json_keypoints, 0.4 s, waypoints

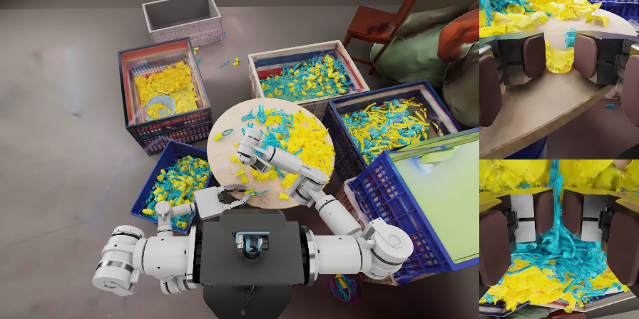R 542 -96 73, 40 -27 -88, 66 75 7, 22. L 380 -1 19, 32 -93 -16, -95 -32 0, 27. Camera -102 27 1354, 46 1 -89, 0 -100 -1
{"right": {"points": [494.1, -63.9, 178.5, 527.9, -111.5, 71.6, 555.2, -80.2, 74.4]}, "left": {"points": [341.8, 111.2, 38.5, 357.3, -8.6, 19.1, 402.1, 6.6, 19.1]}}

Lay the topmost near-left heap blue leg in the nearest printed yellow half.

{"right": {"points": [490.6, -61.2, 160.1, 528.6, -112.4, 56.4, 555.5, -81.4, 59.1]}, "left": {"points": [341.7, 111.1, 38.5, 357.4, -8.5, 19.0, 401.9, 6.5, 19.1]}}
